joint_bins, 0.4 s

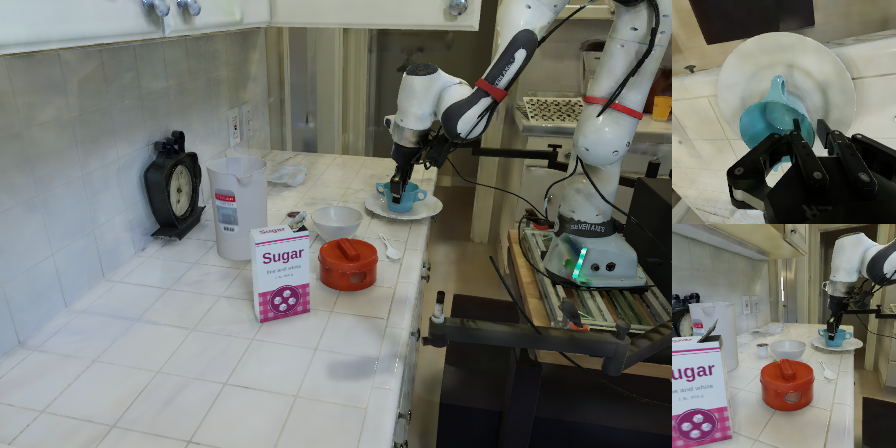R joints -16 -8 11 -153 -26 151 30, 438 -71 59, 11 -24 -96, 25 95 -21, 28. Camera 393 1181 523, 15 -90 -40, -99 -17 1

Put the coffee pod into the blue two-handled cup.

128 126 128 128 130 126 126 82
